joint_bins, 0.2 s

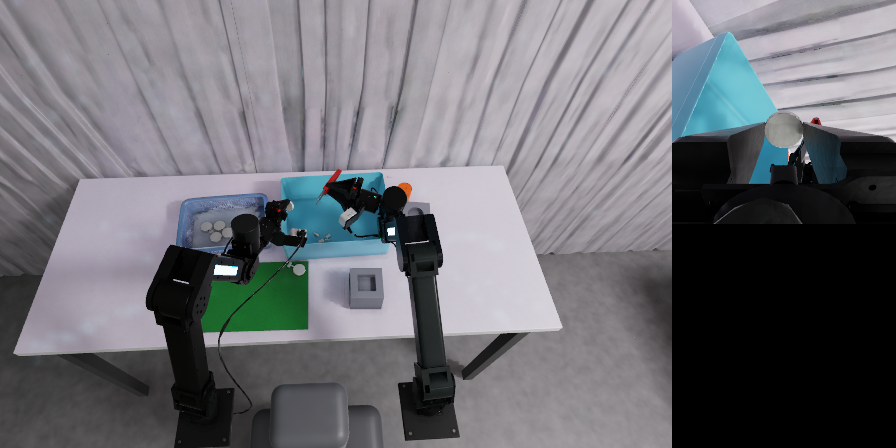R joints 4 151 92 78 -66 -74, 545 -43 205, 30 94 14, 8 12 -99, 26. L joints -16 114 49 51 12 108, 490 80 199, 86 -46 -21, 7 -31 95, 35. Camera -165 -30 1096, 55 -3 -83, -3 -100 1

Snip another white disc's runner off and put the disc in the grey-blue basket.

128 128 128 128 128 128 76 138 119 140 80 126 145 0
